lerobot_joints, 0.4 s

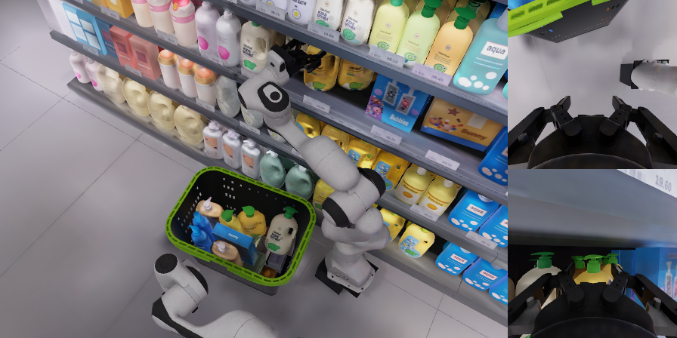R joints -62 -18 50 -96 -88 91 39, 437 -549 988, -20 -96 20, -98 21 0, 74. L joints -1 -40 0 -154 1 112 46, 322 304 444, -5 2 -100, -100 3 5, 85. Camera -166 485 1991, 36 -42 -83, -76 -65 0
{"right_j1.pos": -62.4, "right_j2.pos": -18.0, "right_j3.pos": 50.4, "right_j4.pos": -95.6, "right_j5.pos": -87.7, "right_j6.pos": 91.2, "right_j7.pos": 38.8, "right_grip.pos": 87, "left_j1.pos": -0.7, "left_j2.pos": -39.6, "left_j3.pos": -0.2, "left_j4.pos": -154.0, "left_j5.pos": 1.0, "left_j6.pos": 111.5, "left_j7.pos": 45.7, "left_grip.pos": 100}

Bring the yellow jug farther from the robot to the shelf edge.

{"right_j1.pos": -62.6, "right_j2.pos": -19.1, "right_j3.pos": 46.5, "right_j4.pos": -98.0, "right_j5.pos": -87.8, "right_j6.pos": 95.4, "right_j7.pos": 40.5, "right_grip.pos": 88, "left_j1.pos": -0.7, "left_j2.pos": -39.6, "left_j3.pos": -0.2, "left_j4.pos": -154.0, "left_j5.pos": 1.0, "left_j6.pos": 111.5, "left_j7.pos": 45.7, "left_grip.pos": 100}
